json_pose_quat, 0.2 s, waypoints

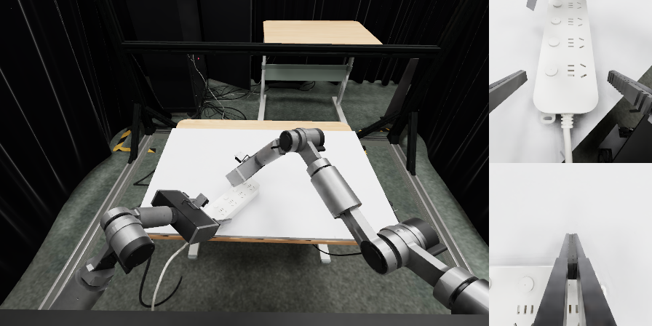R 673 38 34, 39 43 -81, 73 -68 0, 0. L 527 91 36, 53 -48 -70, -67 -74 0, 92. Base. Head 0 45. Camera 142 0 626, 71 1 -71, 1 -100 -1
{"right": {"position": [0.673, 0.038, 0.034], "rotation": [0.124, -0.873, -0.381, -0.279], "gripper": 0.000}, "left": {"position": [0.527, 0.091, 0.036], "rotation": [0.139, 0.862, -0.330, 0.359], "gripper": 0.092}, "base": [0.000, 0.000, 0.000], "head": [0.000, 0.785]}

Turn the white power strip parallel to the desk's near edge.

{"right": {"position": [0.673, 0.036, 0.024], "rotation": [0.123, -0.873, -0.382, -0.277]}, "left": {"position": [0.527, 0.091, 0.022], "rotation": [0.138, 0.863, -0.330, 0.357]}, "head": [0.000, 0.783]}
